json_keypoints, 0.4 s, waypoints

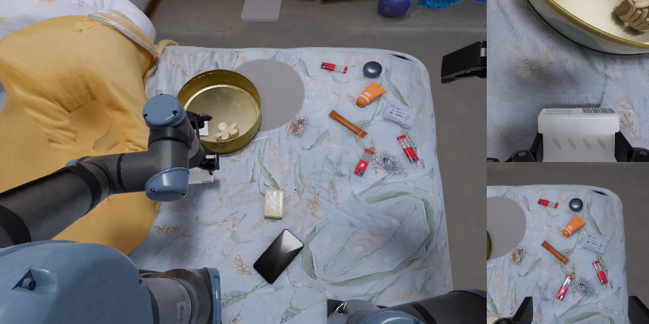R 371 -308 448, 50 1 -87, 2 -100 0, 88. L 354 183 50, 3 -1 -100, 17 -98 1, 65. Camera 52 -32 777, 43 12 -90, 12 -99 -7
{"right": {"points": [311.9, -309.7, 552.1, 370.4, -254.7, 448.0, 372.3, -362.2, 447.8]}, "left": {"points": [350.5, 184.1, 170.2, 361.8, 141.4, 50.7, 347.1, 225.5, 49.8]}}

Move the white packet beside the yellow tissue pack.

{"left": {"points": [387.3, 61.1, 178.3, 391.1, 33.7, 59.3, 404.8, 77.6, 58.5]}}
